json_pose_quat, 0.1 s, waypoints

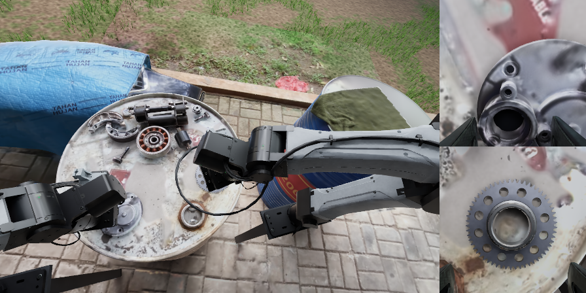R 158 -169 103, 35 8 -93, 20 -98 -1, 80. L 130 148 34, 24 -3 -97, -10 -99 0, 54. Camera -30 -51 613, 44 -23 -87, -25 -96 12
{"right": {"position": [0.158, -0.169, 0.103], "rotation": [0.021, -0.978, -0.099, -0.182], "gripper": 0.080}, "left": {"position": [0.130, 0.148, 0.034], "rotation": [0.009, 0.991, -0.051, 0.120], "gripper": 0.054}}

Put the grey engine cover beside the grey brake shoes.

{"right": {"position": [0.154, -0.173, 0.102], "rotation": [0.013, -0.978, -0.101, -0.180]}, "left": {"position": [0.132, 0.153, 0.029], "rotation": [0.001, 0.991, -0.055, 0.120]}}
